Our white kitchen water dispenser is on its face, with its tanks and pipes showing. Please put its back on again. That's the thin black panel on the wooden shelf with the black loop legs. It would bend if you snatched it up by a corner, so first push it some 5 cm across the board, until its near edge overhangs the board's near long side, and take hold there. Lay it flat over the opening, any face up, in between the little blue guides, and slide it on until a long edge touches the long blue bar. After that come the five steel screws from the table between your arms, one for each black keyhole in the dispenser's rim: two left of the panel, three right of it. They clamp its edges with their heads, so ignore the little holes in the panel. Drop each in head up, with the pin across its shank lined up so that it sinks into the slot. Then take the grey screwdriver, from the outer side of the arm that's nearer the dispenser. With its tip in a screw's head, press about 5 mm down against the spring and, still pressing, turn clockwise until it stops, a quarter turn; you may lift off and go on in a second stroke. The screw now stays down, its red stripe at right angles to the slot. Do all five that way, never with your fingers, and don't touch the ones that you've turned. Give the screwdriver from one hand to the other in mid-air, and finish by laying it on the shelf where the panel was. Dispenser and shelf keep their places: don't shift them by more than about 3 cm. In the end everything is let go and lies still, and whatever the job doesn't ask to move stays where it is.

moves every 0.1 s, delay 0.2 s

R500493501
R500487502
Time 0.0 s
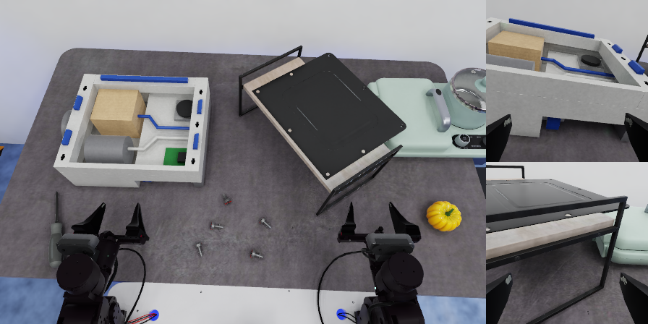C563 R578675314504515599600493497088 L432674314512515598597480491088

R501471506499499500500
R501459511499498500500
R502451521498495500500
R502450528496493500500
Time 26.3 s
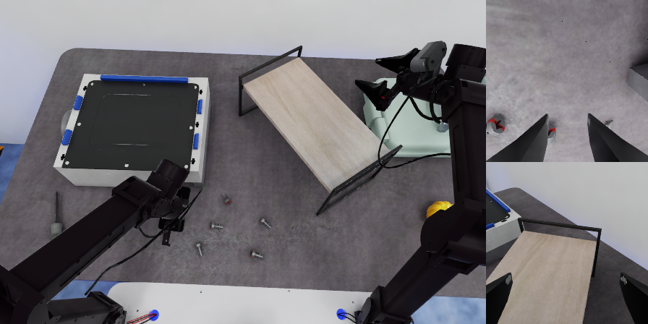C563 R573635380430535563568503573088 L472696314521596521517476596031

L526508491498501495500
L512504496498500497500
L505502498
L501500499
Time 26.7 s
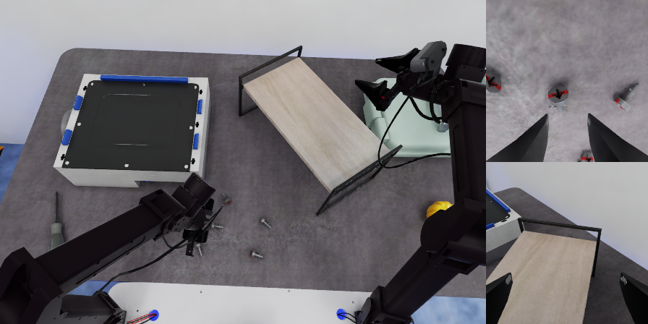C563 R573635380430535563568503573088 L482699310527594519518476595031

L501501499
hold
L501505500
L501508501
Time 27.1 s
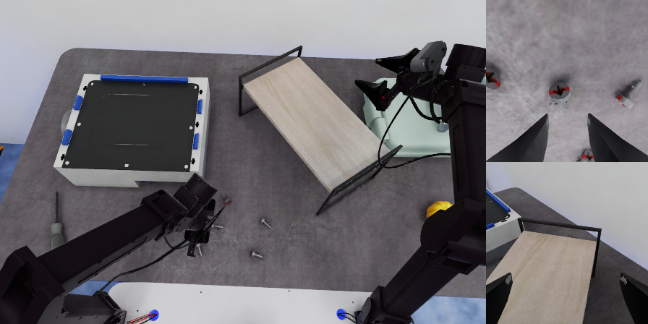C563 R573635380430535563568503573088 L482700310528594518518476596031

L501513501500499500500
L501514501
L501513502
L501511502
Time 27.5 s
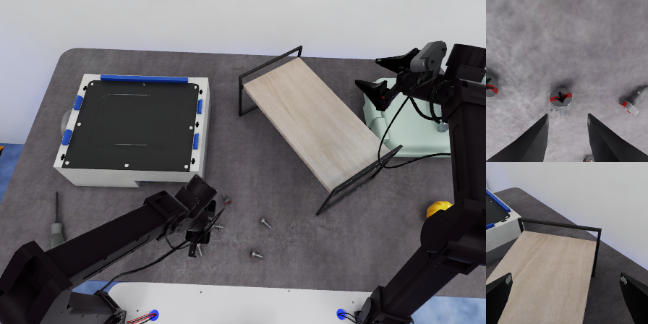C563 R573635380430535563568503573088 L483704310528594518517477596031

L501508501
L500508501
L500508500
L499509500
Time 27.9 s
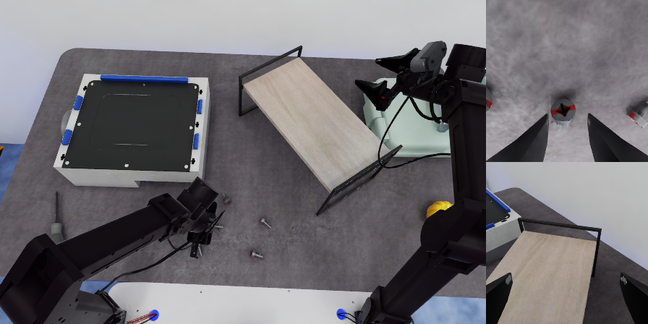C563 R573635380430535563568503573088 L483707311528594518517477596031

L499507500
L500504500500499500470
L500502500500499500470
L499502500500499501482
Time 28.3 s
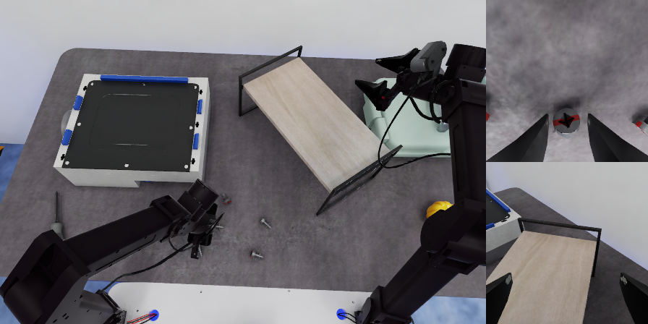C563 R573635380430535563568503573088 L483709311528594518516477596020

L499502500500500501482
L499501500500500501482
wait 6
L499494500
L498487501
L496469504502501501490
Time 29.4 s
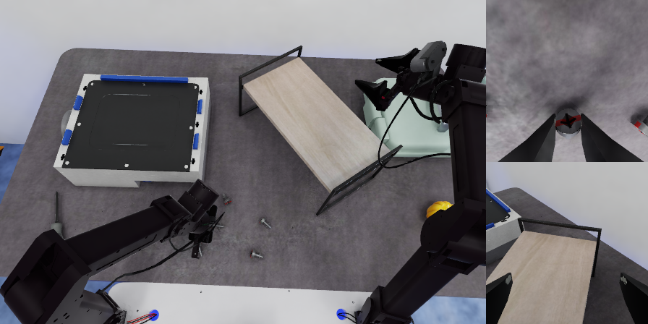C563 R573635380430535563568503573088 L483709311527594518516477596020

L495454508504501500490
L487443515506502502490
L480440518507503504490
L471444526509504507490
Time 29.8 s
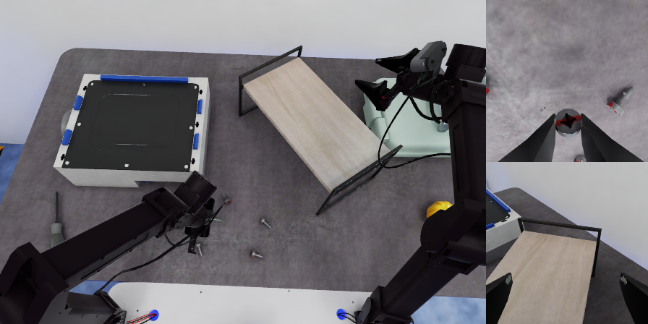C563 R573635380430535563568503573088 L481695314525594522516473595020

L466449530511505509490
L460458536512505512490
L457462540513506513490
L454469545514506515490
